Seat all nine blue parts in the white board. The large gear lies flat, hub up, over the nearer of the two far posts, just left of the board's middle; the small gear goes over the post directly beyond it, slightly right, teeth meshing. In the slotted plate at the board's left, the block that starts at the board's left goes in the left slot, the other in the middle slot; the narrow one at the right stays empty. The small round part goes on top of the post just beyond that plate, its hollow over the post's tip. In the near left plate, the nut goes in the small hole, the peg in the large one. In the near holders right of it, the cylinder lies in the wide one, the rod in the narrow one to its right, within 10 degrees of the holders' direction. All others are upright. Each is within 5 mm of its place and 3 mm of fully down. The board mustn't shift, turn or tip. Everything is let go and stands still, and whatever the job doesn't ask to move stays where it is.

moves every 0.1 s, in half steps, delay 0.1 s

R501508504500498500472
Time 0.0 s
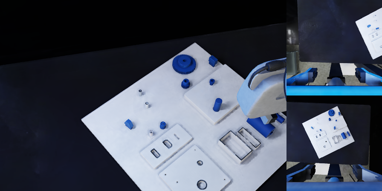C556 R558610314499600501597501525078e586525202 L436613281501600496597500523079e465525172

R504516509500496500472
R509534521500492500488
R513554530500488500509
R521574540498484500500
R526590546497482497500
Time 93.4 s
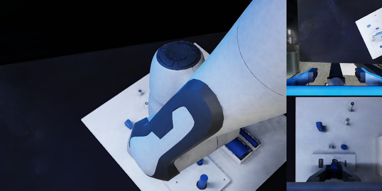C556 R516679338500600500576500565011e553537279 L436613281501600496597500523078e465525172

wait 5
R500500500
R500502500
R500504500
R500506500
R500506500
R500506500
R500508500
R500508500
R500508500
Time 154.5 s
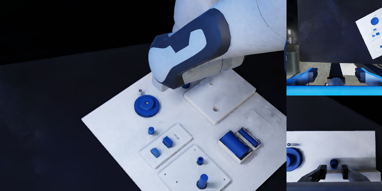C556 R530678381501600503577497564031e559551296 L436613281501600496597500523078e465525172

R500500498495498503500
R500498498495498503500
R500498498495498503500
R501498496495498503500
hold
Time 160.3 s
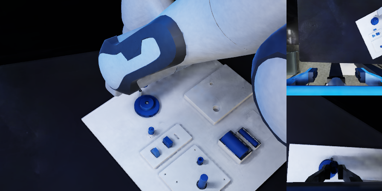C556 R503672373499600502572499569014e549550291 L436613281501600496597500523078e465525172

R486516499
R488516499
R490518499
R492516500
R492512500
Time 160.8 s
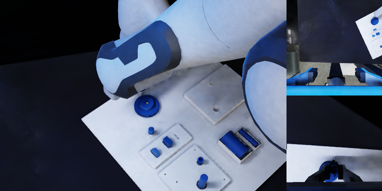C556 R502675373500600501572499570014e548552292 L436613281501600496597500523078e465525172

R493508502
R491504502
R493502502
R494502500
hold
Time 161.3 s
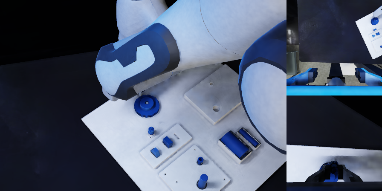C556 R501676373500600501572499569014e548553292 L436613281501600496597500523078e465525172

hold
hold
hold
hold
hold
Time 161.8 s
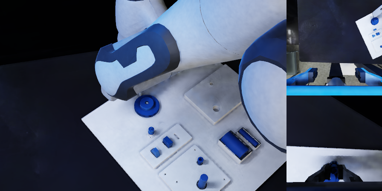C556 R501676373500600501573499568014e548553293 L436613281501600496597500523078e465525172

hold
hold
hold
hold
hold
R500502500500504500490
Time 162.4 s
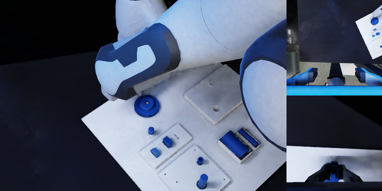C556 R501676373500600501573500568014e548553293 L436613281501600496597500523078e465525172

R500504500500508500490
R500506500500506500490
R500506500
R500506500
R500506502
R500506502
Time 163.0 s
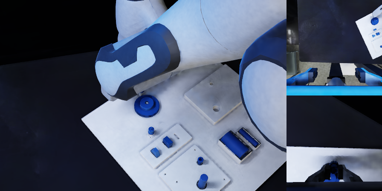C556 R501676373500600500574500567014e548553293 L436613281501600496597500523078e465525172

R500506502
R500504502
hold
hold
R500500502
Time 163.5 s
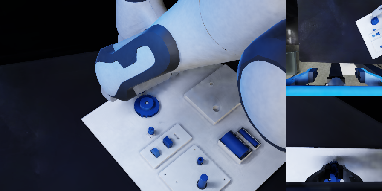C556 R501677373500600500575500566014e548554293 L436613281501600496597500523078e465525172

R500502502
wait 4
R498502500
hold
hold
hold
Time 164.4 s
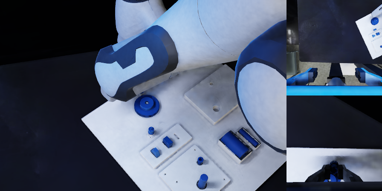C556 R501678373500600500575499566014e548554293 L436613281501600496597500523078e465525172

R500502500
hold
hold
R500502500
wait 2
R500502500
hold
R500502500
R500506500
R500508500
R500510500
R500512500
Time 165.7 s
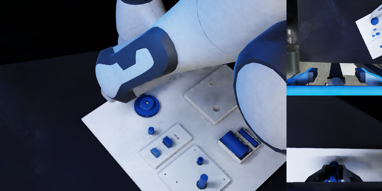C556 R501679373500600501575499566014e548555294 L436613281501600496597500523078e465525172

R500512500
R500512500
R500512500
R500510500
R500510500
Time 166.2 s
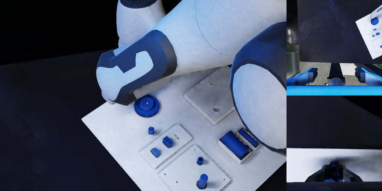C556 R501680373500600501575499566014e547556294 L436613281501600496597500523078e465525172

R500510500
R500510500
R500508500
R500506500
R500506500
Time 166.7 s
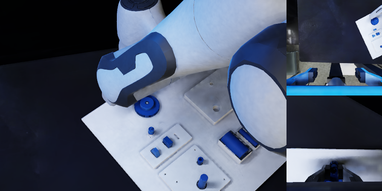C556 R501682373500600501575500566014e547557295 L436613281501600496597500523078e465525172

hold
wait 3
R500502500500500500514
R500502500500500500511
R500502500500500500510
hold
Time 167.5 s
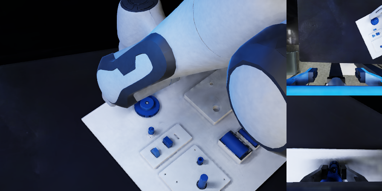C556 R501683373500600500575500566026e547557295 L436613281501600496597500523078e465525172

hold
R500496502
R500496500
hold
hold
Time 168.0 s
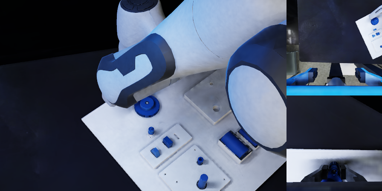C556 R501683373500600501575500566024e547557295 L436613281501600496597500523078e465525172

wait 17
R500490498
R500482498
R500462498
R503446495
R512426485
R524412471
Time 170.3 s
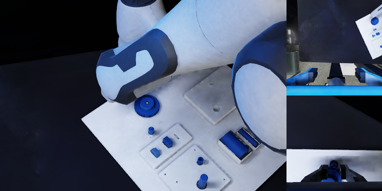C556 R501678374499600502575499566024e548554293 L436613281501600496597500523078e465525172

R544402449
R563398431494502499500
R575414422494502499540
R579428417494502499540
R576444418494500499540
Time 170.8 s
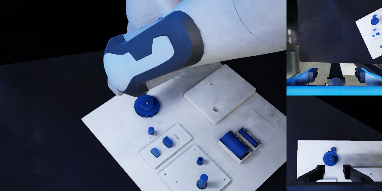C556 R506663368500600503576498565038e553542285 L436613281501600496597500523078e465525172

R573456417494498500518
R572462419496498501506
R568466426
R568468428
R565472430
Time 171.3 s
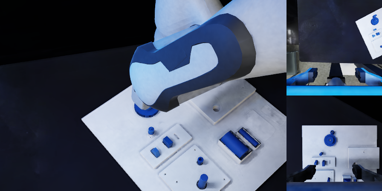C556 R521655353501600500577499564077e561530272 L436613281501600496597500523078e465525172

R556476442
R550480449
R543482459
R537484466
R529486476
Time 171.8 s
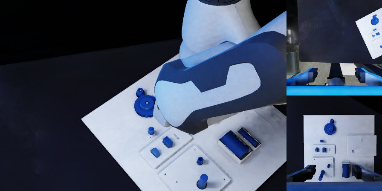C556 R530652342501600500577499564077e566525262 L436613281501600496597500523078e465525172

R523488481
R520490486
R517492490
R517492492
R516492496
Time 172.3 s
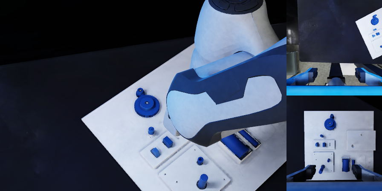C556 R534651338501600500577499564077e568523258 L436613281501600496597500523078e465525172

R516492496
R516490496
R513492497
R508492502
R505492505
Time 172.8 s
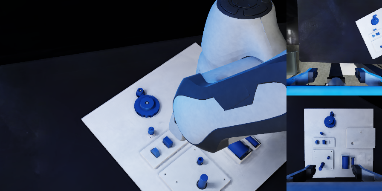C556 R536651335501600500577499564077e569522256 L436613281501600496597500523078e465525172

R502494507
R502494509
R502494509
R502496509
R500496506
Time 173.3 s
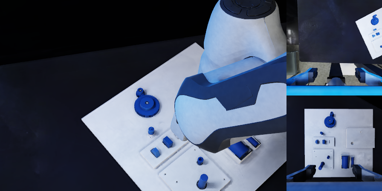C556 R537651336500600500576499565077e570522255 L436613281501600496597500523078e465525172

R499498504
R495498503
R495500503
R495500503
R498500501
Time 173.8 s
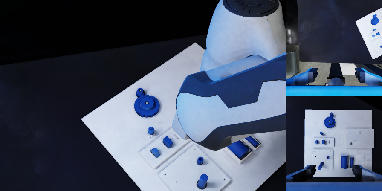C556 R537650336500600501576500565077e570522255 L436613281501600496597500523078e465525172

hold
hold
hold
hold
hold
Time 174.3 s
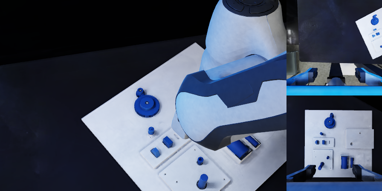C556 R537650336500600501576500565077e570522255 L436613281501600496597500523078e465525172

hold
hold
hold
hold
hold
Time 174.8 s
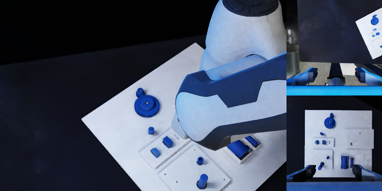C556 R537650336500600501576500565077e570522255 L436613281501600496597500523078e465525172

hold
hold
hold
hold
hold
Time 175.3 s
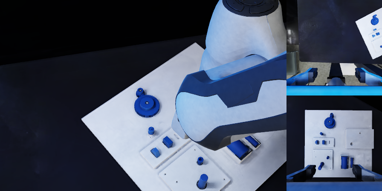C556 R537650336500600501576500565077e570522255 L436613281501600496597500523078e465525172

done
